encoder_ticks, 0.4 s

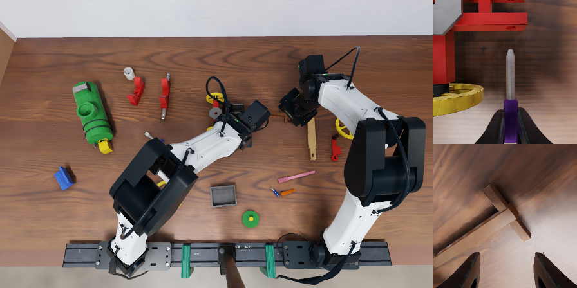R joints 5 119 82 -43 -8 52, 421 -200 48, 17 15 -97, -71 -66 -23, 36. L joints -42 120 79 -32 -15 -42, 351 -21 41, 39 1 -92, 1 -100 0, 9. Camera 56 27 794, 34 0 -94, 0 -100 0
2102,3402,2984,1560,1957,2636,36,1566,3412,2946,1678,1883,1569,9

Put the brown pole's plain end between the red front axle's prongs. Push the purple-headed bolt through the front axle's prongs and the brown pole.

2073,3460,3090,1477,1888,2852,36,1566,3412,2946,1678,1883,1569,0
